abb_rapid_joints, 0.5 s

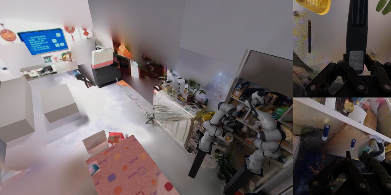R joints -22 -36 41 -109 12 123 14, 482 -29 626, 67 3 -74, -6 100 -1, 31. L joints -27 16 -5 -147 11 163 -34, 367 65 12, 1 2 -100, 18 98 3, 42. Camera -1488 495 1805, 70 38 -61, 48 -88 0
T_ROB_R: MoveAbsJ [-22.1,-35.5,41.2,-109.3,12.1,122.7,14.4], vmax, fine, tool0;
T_ROB_R: g_MoveTo 31.4;
T_ROB_L: MoveAbsJ [-27.3,16.0,-4.8,-147.4,11.0,162.6,-33.5], vmax, fine, tool0;
T_ROB_L: g_MoveTo 41.5;

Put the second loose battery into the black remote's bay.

T_ROB_R: MoveAbsJ [-21.7,-36.2,41.2,-112.0,12.6,124.7,14.6], vmax, fine, tool0;
T_ROB_R: g_MoveTo 31.8;
T_ROB_L: MoveAbsJ [-27.3,17.0,-4.8,-147.0,11.0,162.9,-33.5], vmax, fine, tool0;
T_ROB_L: g_MoveTo 1.3;
